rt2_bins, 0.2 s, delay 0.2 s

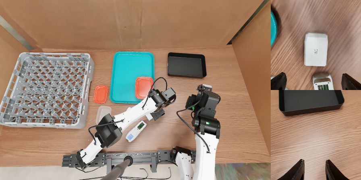R 286 -341 234, 68 -22 -70, -29 -96 2, 21. L 252 -137 95, 2 -1 -100, -84 -54 -1, 63. Camera 54 -33 945, 37 0 -93, -4 -100 -1

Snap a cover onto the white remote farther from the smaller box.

0 128 128 128 128 128 128 195 128 128 129 129 128 128 82
